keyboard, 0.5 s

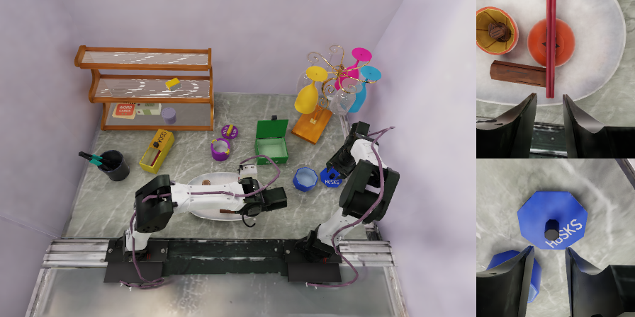R 432 919 454, 18 97 17, 69 0 -72, 33. L 66 880 304, -5 85 52, 99 -1 11, 28. Camera 976, 4 87 48, 100 -5 0

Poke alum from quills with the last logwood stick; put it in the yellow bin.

L> a4 f44 w22 j1
